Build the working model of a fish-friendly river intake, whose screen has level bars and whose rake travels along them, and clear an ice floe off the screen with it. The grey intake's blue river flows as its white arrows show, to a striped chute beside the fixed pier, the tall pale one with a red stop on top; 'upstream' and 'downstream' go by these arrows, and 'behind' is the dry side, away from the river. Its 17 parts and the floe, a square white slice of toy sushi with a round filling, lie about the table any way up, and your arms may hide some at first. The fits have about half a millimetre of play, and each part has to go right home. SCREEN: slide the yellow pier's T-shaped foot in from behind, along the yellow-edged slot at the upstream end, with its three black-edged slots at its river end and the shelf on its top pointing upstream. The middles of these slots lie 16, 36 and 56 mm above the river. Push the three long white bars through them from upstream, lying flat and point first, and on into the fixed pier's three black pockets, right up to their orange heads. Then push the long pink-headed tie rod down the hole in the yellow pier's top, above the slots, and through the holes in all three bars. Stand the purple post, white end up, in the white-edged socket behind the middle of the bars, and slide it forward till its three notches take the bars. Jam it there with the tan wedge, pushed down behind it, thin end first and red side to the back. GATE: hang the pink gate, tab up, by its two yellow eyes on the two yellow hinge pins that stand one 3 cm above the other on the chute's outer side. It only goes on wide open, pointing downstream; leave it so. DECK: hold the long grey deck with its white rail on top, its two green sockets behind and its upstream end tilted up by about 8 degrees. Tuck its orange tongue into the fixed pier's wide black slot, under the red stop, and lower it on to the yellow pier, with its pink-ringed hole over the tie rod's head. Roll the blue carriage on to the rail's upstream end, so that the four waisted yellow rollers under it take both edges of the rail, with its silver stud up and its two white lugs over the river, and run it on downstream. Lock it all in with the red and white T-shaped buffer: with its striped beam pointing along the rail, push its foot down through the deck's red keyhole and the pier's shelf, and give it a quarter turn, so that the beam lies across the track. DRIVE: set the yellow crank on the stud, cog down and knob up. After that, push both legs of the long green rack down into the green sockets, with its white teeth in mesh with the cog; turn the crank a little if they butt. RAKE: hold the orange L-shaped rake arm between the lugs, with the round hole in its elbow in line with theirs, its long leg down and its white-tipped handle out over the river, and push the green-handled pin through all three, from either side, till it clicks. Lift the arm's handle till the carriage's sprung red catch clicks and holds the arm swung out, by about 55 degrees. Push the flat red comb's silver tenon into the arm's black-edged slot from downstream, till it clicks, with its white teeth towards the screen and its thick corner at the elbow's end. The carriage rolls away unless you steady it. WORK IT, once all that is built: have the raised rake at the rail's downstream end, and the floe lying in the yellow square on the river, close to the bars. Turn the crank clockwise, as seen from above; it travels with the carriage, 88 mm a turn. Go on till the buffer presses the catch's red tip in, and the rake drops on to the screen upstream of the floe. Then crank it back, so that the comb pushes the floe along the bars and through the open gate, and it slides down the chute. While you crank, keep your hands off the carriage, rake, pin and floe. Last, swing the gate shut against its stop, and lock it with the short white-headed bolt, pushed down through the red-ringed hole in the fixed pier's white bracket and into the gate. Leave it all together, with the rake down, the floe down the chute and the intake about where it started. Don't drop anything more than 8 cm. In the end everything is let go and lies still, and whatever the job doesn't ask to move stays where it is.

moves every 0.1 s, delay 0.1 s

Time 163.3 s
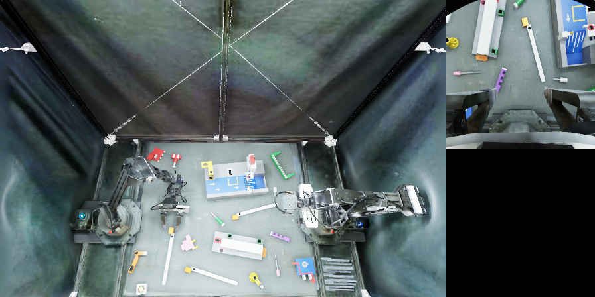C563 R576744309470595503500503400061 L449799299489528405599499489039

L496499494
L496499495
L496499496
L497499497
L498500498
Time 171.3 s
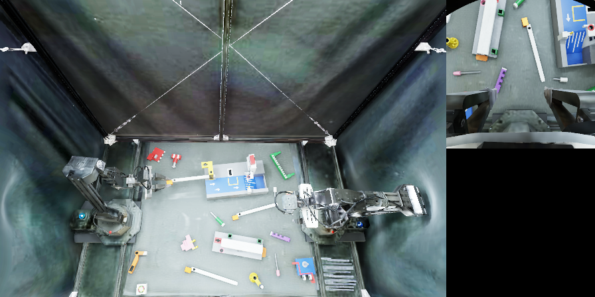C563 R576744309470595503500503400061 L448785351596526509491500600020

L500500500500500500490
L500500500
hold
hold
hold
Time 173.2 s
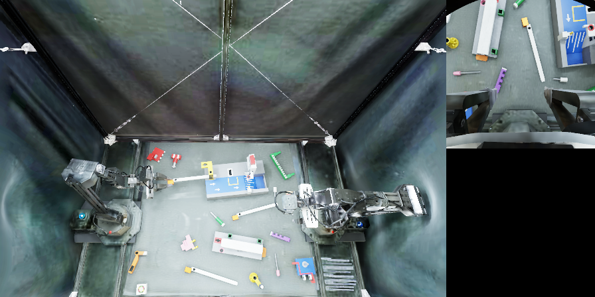C563 R576744309470595503500503400061 L449784351595530510490501599019

L500497501
L500498501
hold
hold
hold
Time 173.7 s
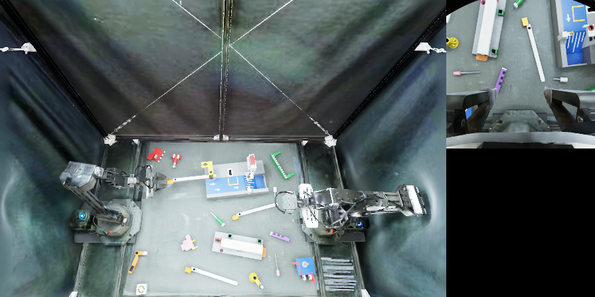C563 R576744309470595503500503400061 L449784351595531510489501599019

L503499501
L507499501
L509499502
L510499502501501499490
L510499502
L510500502
L510500502
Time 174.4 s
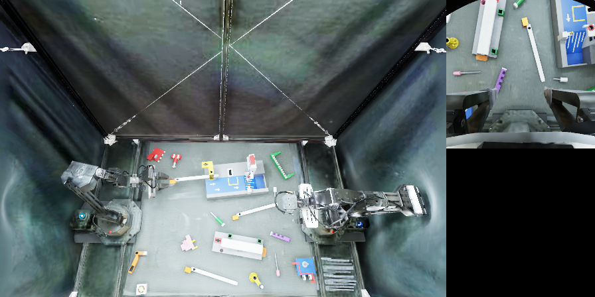C563 R576744309470595503500503400061 L452783352595530510489501599019

L510501502
L511501501
L510501502
L510501501
L507501501
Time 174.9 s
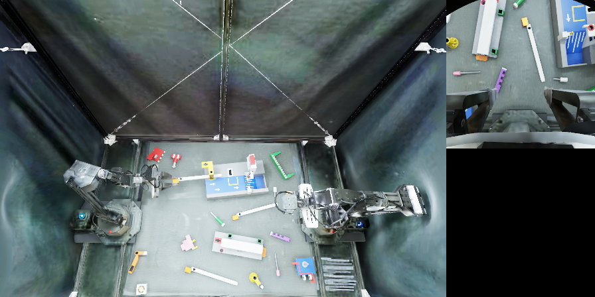C563 R576744309470595503500503400061 L455783352595530510490501599019

L508501501
L509501502
L510501502
L510501501
L511501501
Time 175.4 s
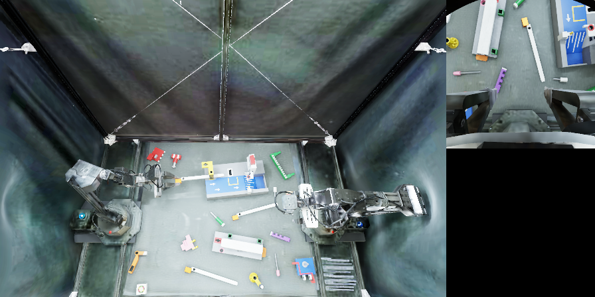C563 R576744309470595503500503400061 L458783353595530510490501599019

L511501502
L511501502
L508501502
L508501501
L509501501
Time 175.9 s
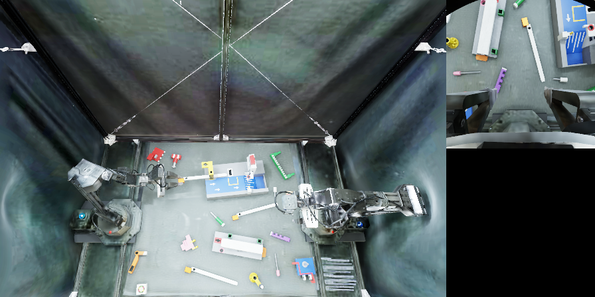C563 R576744309470595503500503400061 L462784353595530510490500599019

L510501501
L511500502
L511501502
L511500501
L511501502
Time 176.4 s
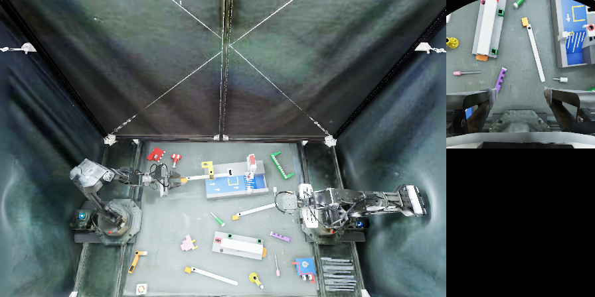C563 R576744309470595503500503400061 L465784353595530510490500599019

L508501501
L508501502
L510500501
L511500502
L511501502
